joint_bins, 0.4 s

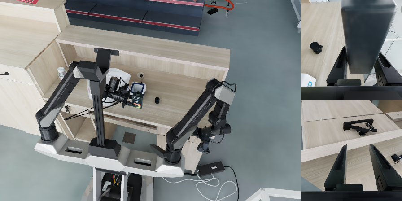R joints -60 122 -27 -1 38 114, 147 -458 42, 27 38 -88, -6 92 38, 35. L joints -45 132 -50 -59 -41 31, 255 -87 138, -6 -96 -28, -100 6 1, 36. Camera -519 -312 1112, 63 11 -77, 18 -98 0

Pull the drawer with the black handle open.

112 190 104 130 167 124 85 128 128 128 128 128 128 0
